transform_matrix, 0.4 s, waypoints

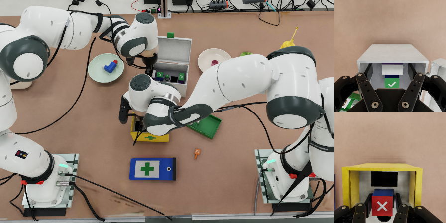R 183 100 87, -1 5 -100, 100 -6 -1, 44. L 454 72 108, 0 -1 -100, 99 -14 0, 74. Camera -231 7 1070, 44 -1 -90, -3 -100 0
right matrix: 0.059 0.998 -0.009 0.183 0.997 -0.059 0.048 0.100 0.047 -0.011 -0.999 0.087; gripper: 0.044
left matrix: 0.143 0.990 0.001 0.454 0.990 -0.143 -0.005 0.072 -0.005 0.002 -1.000 0.108; gripper: 0.074

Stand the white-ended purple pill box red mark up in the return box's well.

right matrix: 0.058 0.998 -0.006 0.182 0.997 -0.057 0.049 0.099 0.048 -0.008 -0.999 0.101
left matrix: 0.132 0.991 0.002 0.458 0.991 -0.132 -0.001 0.065 -0.001 0.002 -1.000 0.090
